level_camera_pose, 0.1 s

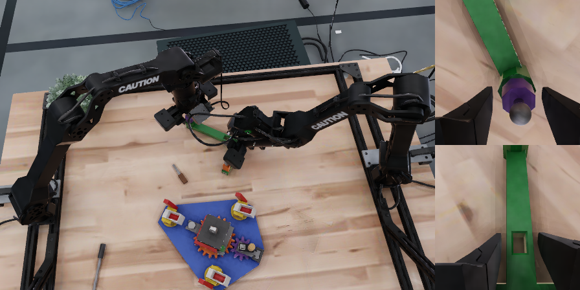R 17 865 414, -63 71 31, 44 -1 90, 31. L -96 835 468, 0 100 1, -76 1 -65, 38. Camera 884, -1 91 41, 100 2 0
R504716354437571531544499590031 L476709367500600501424501435038

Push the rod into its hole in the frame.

R505716353437571531544499590031 L476708367500600501424501435039
